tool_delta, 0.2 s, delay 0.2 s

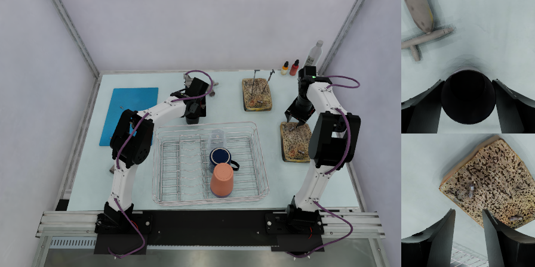R 362 869 565, 18 97 18, 73 -1 -68, 35. L -61 894 636, -2 78 62, 100 1 2, 63. Camera 952, -2 86 51, 100 3 0

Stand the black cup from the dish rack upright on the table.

R500500500500500500499 L489500512499500499490
